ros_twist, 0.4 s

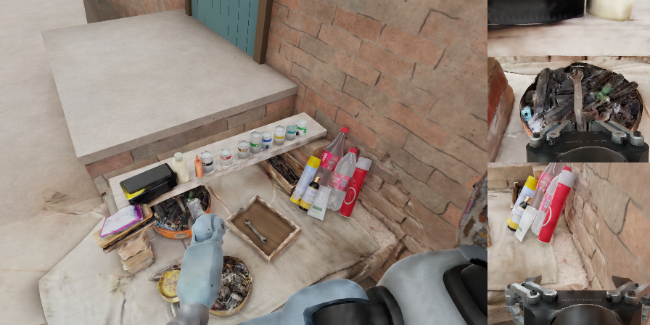R 303 -334 232, 79 21 -58, 26 -97 0, 104. L 564 562 154, 70 37 -61, 47 -88 0, 12. Camera -143 393 1099, 72 -7 -69, -8 -100 1

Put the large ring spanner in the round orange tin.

right_twist: {linear: {x: 0.000, y: 0.000, z: 0.000}, angular: {x: 0.00, y: 0.00, z: 0.00}}
right_gripper: {position: 0.104}
left_twist: {linear: {x: 0.032, y: 0.021, z: -0.011}, angular: {x: 0.00, y: 0.00, z: 0.00}}
left_gripper: {position: 0.000}
